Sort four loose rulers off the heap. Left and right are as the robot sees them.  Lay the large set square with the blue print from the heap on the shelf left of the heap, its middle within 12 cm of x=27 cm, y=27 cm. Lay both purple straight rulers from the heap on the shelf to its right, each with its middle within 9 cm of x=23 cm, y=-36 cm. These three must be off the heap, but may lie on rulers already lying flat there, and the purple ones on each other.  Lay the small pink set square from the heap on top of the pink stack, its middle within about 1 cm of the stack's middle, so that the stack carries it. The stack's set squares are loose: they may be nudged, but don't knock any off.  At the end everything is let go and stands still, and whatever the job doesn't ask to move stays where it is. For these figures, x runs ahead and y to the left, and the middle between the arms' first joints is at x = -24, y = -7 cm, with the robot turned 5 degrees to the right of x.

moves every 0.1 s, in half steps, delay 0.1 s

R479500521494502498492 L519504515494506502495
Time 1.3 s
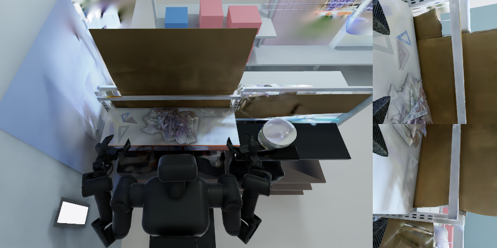C561 R572762382475527593597501526095e566782256 L404764380524528593597499475095e409780252

R456500540488502497492 L540506530486512503495
R439482547490498495493 L546498536486516505500
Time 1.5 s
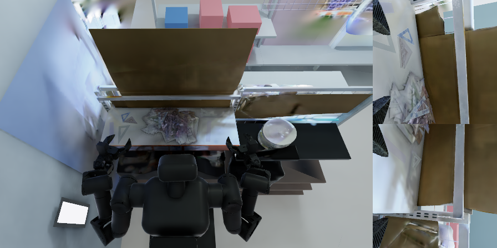C561 R570764384477532592597502523092e568783261 L406766382526532591596498473094e406781255

R441478551492500494488e539510636 L546494538488516505492e425490586
R439474555492500494491e570482614 L546498540488514505494e431482590
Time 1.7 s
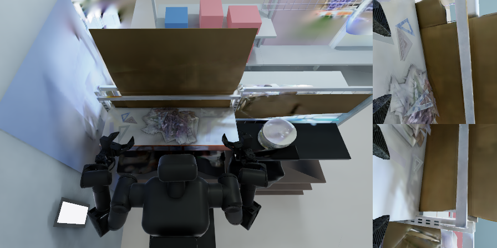C561 R564764388478538590597502522087e571785273 L411766385531538587594498467091e398781264

R451480549492500496493 L540500536488514505495
R453490550484504495489e595446601 L544498536488516505492
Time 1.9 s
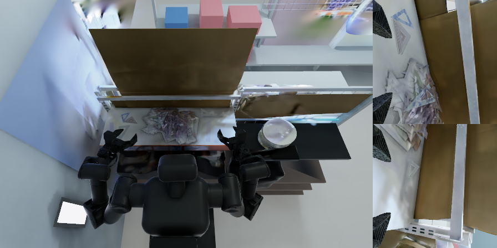C561 R559763393479539590597501523081e577784283 L416767389534543583593498463086e392779274

R441492555482502495491e605426604 L548496541486516505494
R437492555480504493493e611410598 L546494538488514503495
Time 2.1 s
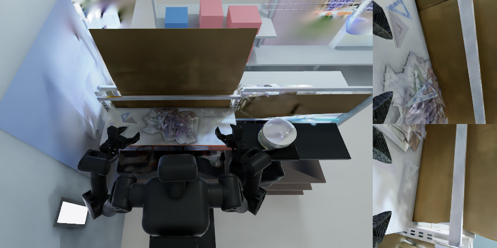C561 R555762397480541589598501522076e583780289 L421768392538549579591497458083e388777284

R433506549474506493489e601402599 L538498540488512505492
R432516540472506491491e573408602 L544504538486514505494
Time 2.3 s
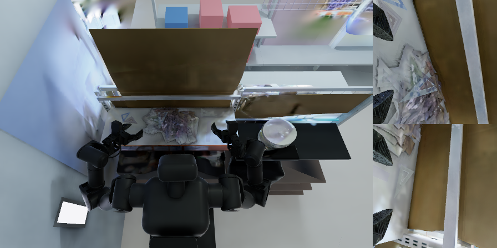C561 R549760402481546587598502520071e591774297 L426768396541553574588496454080e383772293

R438516533478504491494e535430592 L540502536486514505495e462440572
R437506525486506495492 L542502538486514505492e470438573
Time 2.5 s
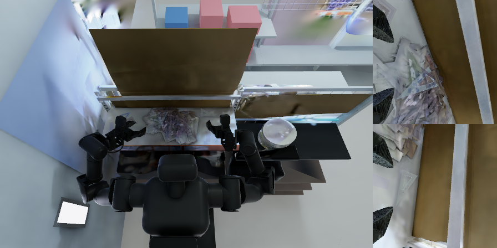C561 R542763405485555582599502517065e597766307 L430769399544557569586495449076e379767300

R431506518486508497494 L544504540484514505494
R427506514486506499495e480468577 L544502536486514505495
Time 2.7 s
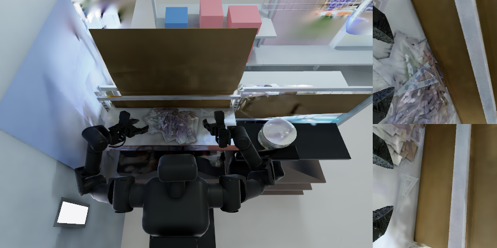C561 R537764407489560580599501513062e597762315 L435769403546562563583493445072e377761308

R425504512488508499493e502436572 L544498536486514505493e494438570
R431508508488510495494 L546500538486516505494e500434572
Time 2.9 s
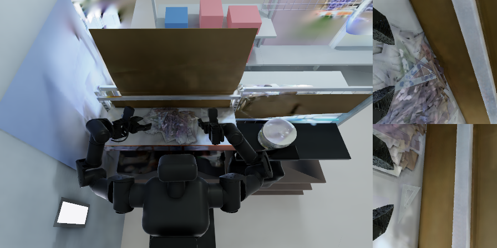C561 R529765408491564576599503510059e595758322 L440770406549566557581491441069e377756316

R438508507488508495500 L538502540486514505495
R441504509488508495493 L544502536486514505493
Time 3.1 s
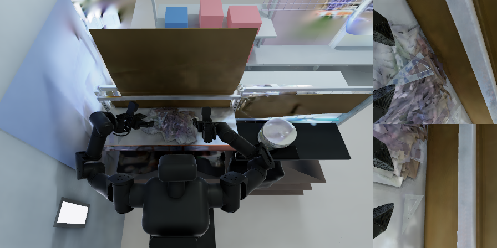C561 R521767409493568573600503506055e596749330 L444771410550570550578489438065e377750323

R441504511488508493495e478382577 L546502536488514503494e525448563
R445500513492508494500e466396568 L540502534488512503495
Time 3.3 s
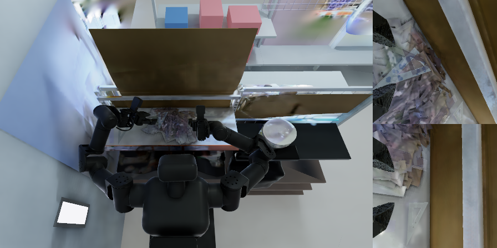C561 R515769409496573569600503502052e595739337 L448772413552574544574486434062e380746330

R463492512498504496500 L523500523494506504500
R468494506496502498494 L521502519
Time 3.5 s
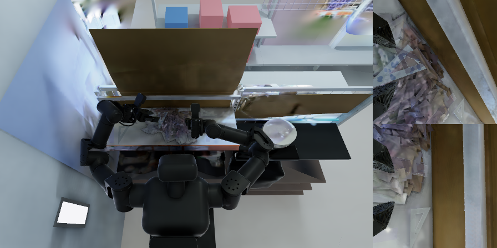C561 R510770410500574567600502499050e592731343 L452772416553576539572485432059e382742334

R468502504494504500494 L519508521e497474510
R466502504496504498495e468458528 L523510517e496470508
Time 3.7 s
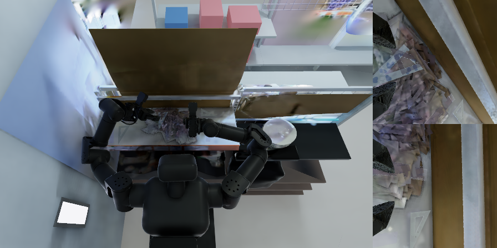C561 R507770410501576565600501497048e589727346 L454773418553576538572485432059e384741336

R472502503496504498500e473460525 L507512518
R478498503498502498500 L509508515
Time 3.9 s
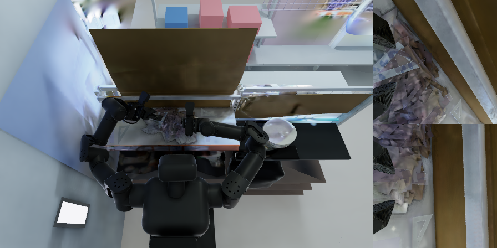C561 R504770410502577563600501495045e586724348 L455774420552576538572485432059e383738337

R482500503498500500500 L511504511
R484502501496502500500 L510502509e494476504
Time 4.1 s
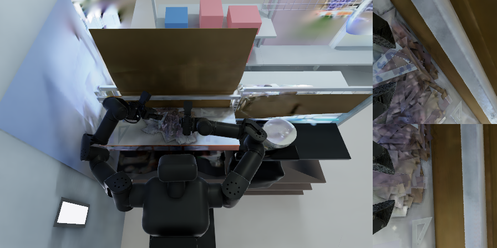C561 R502770411503578563600500495045e584722350 L456775421552576538572485432059e384738338

R486502501e483462511 L509504511e490470501
R484502501498502500500e485456511 L499506512
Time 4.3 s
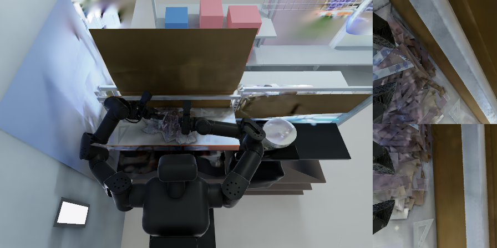C561 R501771411503579561600501494045e582721351 L458775422553576538571484432059e383736338

R490496503 L505504510
R492496502 L506500506
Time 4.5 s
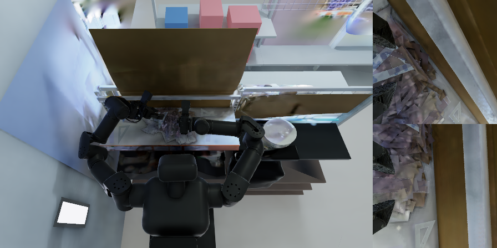C561 R499771411504579561600501493045e581717352 L458776423552576538572485432059e383734338

R496500500 L504500502e498490502
Le496490500
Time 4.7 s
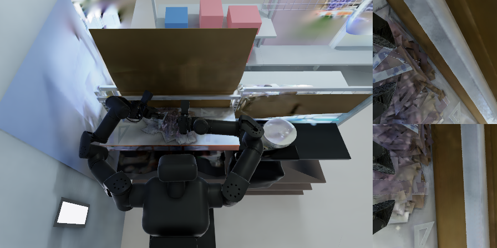C561 R499771411504579561600500493045e580716352 L459776423552576538572485432059e383734339

Re496490502 L496500502
Re498490502
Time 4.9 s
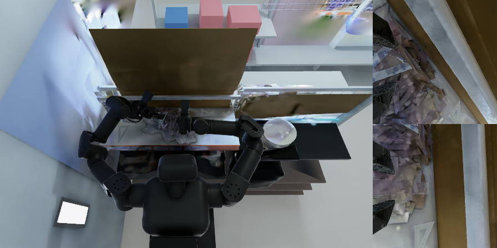C561 R499771411504579561600500493045e580716352 L459776423552576538572485432059e383733339

hold
hold
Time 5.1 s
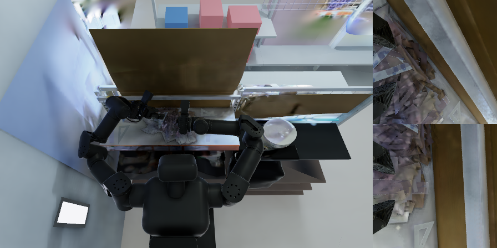C561 R499771411504579561600500493045e580715352 L459776423552576538572485432059e383733339

hold
R500506502 L500502502
R500512502498500500500 L500508502
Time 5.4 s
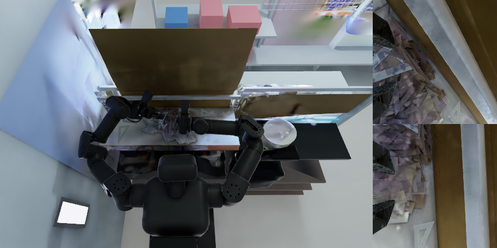C561 R499771411504579561600500493045e580715352 L459776423552576538572485432059e383733339

R500512502e496474502 L500510502
R500514502e494466502 L502514500
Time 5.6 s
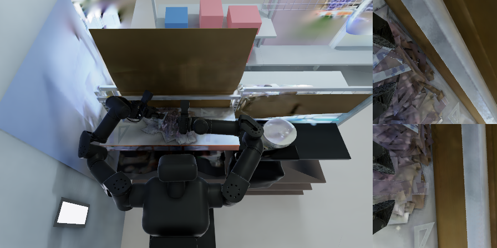C561 R498772411504580560600501493045e580715352 L459776424552576539572485432059e383733338

R504508506 L502516500496500500500e496486502
R502508502 L502516498e496484502
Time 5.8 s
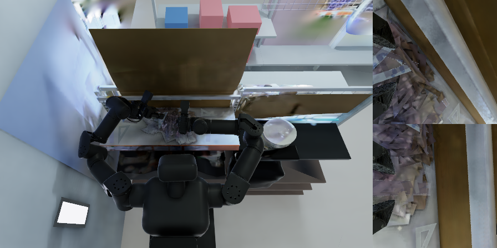C561 R499774412504580560600501493045e579712352 L459777424553576539572485432059e383733338

R502510502e494476502 L496512504
R502512502e492470502 L500510504
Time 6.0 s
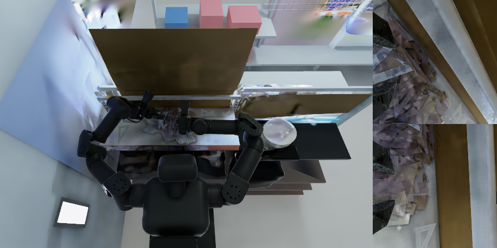C561 R499775412504580560600501493045e579711352 L459779424552576538572484432059e383732339

R504506502 L502510500
R502506500 L504512500
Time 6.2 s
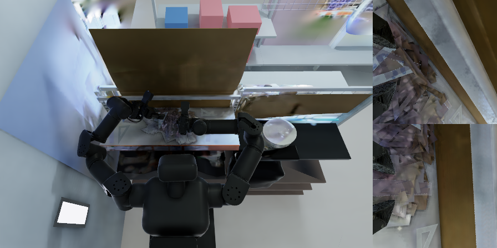C561 R499776412504580560600500493045e579709353 L459779425552576538572485432059e383732339

R500506500e492478502 L504516500
R500504500e490470501 L504516498
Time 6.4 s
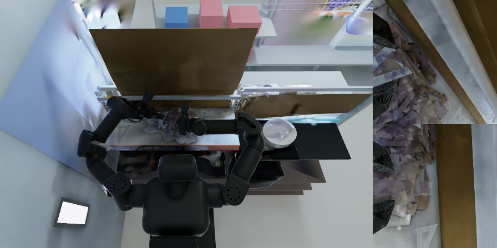C561 R499777412504580560600501493045e578708353 L459780425552576538572485432059e383732339

R502500502 L504510498e500490502
R502504502 L502506496e498488502
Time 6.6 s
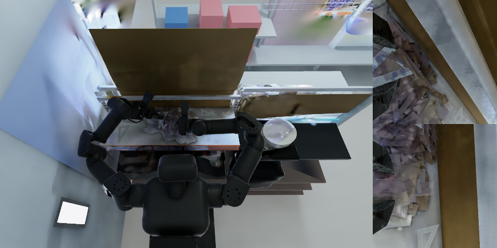C561 R499777412504580560600500493045e578705353 L459781425552576538572484432059e383732338

R502508500 L496502500
R500508500e490480501
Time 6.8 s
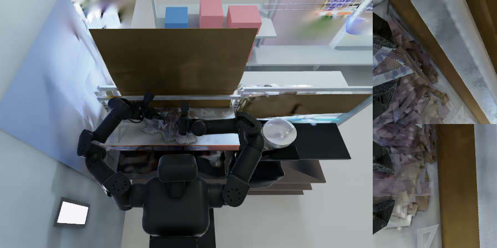C561 R499777412504580560600500493045e577705353 L459782425552576538572484432059e382731338

R500512498e488476501
R500500500500500500500 L500500500
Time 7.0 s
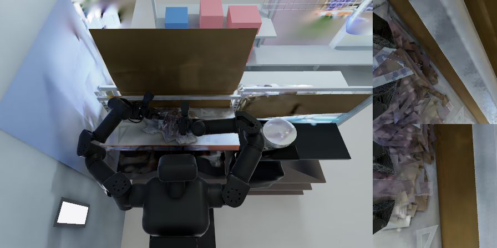C561 R498777413504579561600501493045e577703353 L459782425552576538572484432059e382731338

R500500500
hold
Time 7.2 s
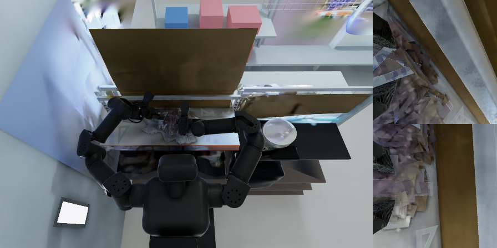C561 R498777413503579561600501493045e576702353 L459782425552576538572484432059e382731338

hold
hold
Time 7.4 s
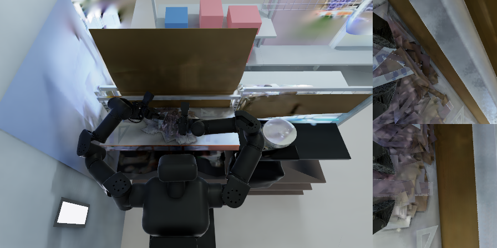C561 R498777413503579561600501493045e576702353 L459782425552576538572484432059e382731338

L500502500
L502504500
L502506500
L502508500
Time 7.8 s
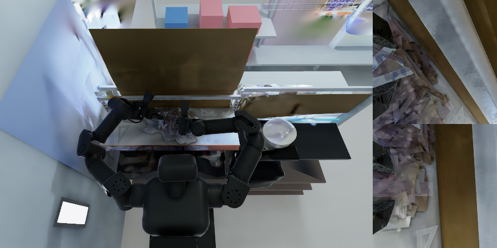C561 R498777413503579561600501493045e576702353 L459782425552576538572484432059e382731338

L502510498
L502512496
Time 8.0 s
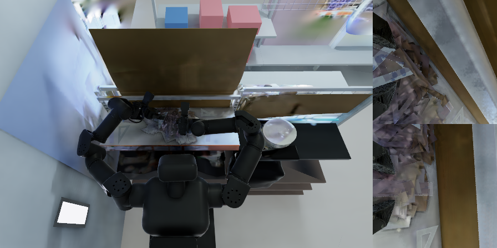C561 R498777413503579561600501493045e576702353 L459782425552576538572485432059e382731338

L502512496
L502510496
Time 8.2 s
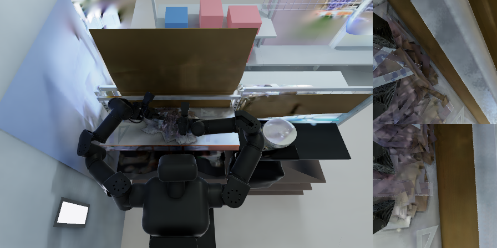C561 R498777413503579561600501493045e576702353 L459783425552576538572484432059e382732338

L502512496
L500500500
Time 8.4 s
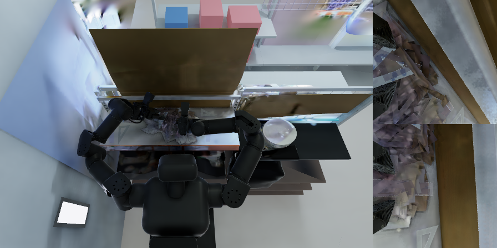C561 R498777413503579561600501493045e576702353 L460783426553576538572484432059e382732338

L500500500
hold
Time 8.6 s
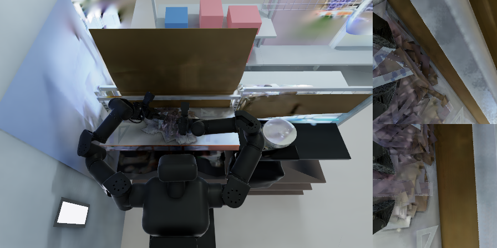C561 R498777413503579561600501493045e576702353 L460783426552576538572484432059e382732338

hold
hold
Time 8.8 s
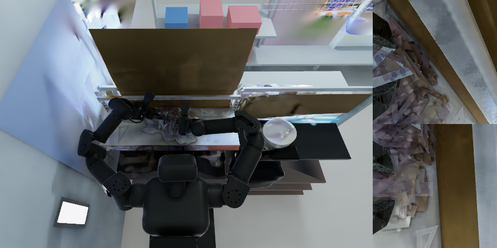C561 R498777413503579561600501493045e576702353 L460783426552576538572484432059e383732339

R502500498500500500484 L498500498500500500482
R502498494500500500484 L496498496502500500482
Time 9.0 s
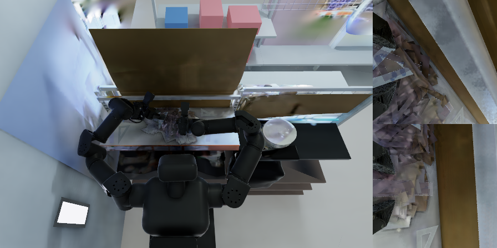C561 R498777413503579561600501493043e576701353 L460782426552576538572484432057e383732339

R502498496500500500480 L496498496500500500464
R502502496500500500487e498490498 L498502498500500500472
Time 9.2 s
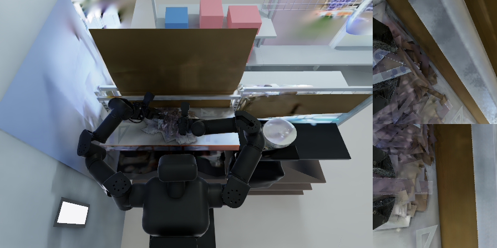C561 R498777412503579561600501493032e577701352 L460782426553576539572485432044e382732338

R500502496500500500491e498492500 L498504498500500500478
R500502496500500498494 L498504498500500500478
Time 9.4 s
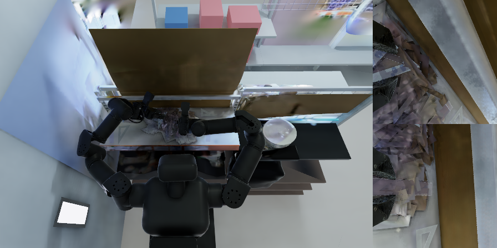C561 R499777412503579561600502492028e576700352 L460782425553576539572485432041e382732338

R500502496500500498494 L498504498498500500478
R500502498500500500494 L498504498
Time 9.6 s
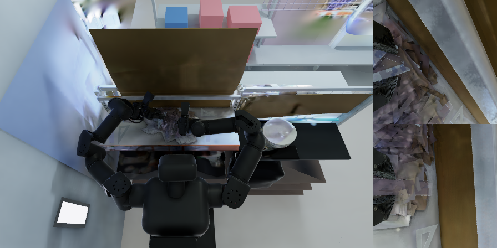C561 R499777412504579561600501492028e576700352 L460782425553576539572485432041e382732338

R500498498500500500504 L498500498
R500494498 L496496498
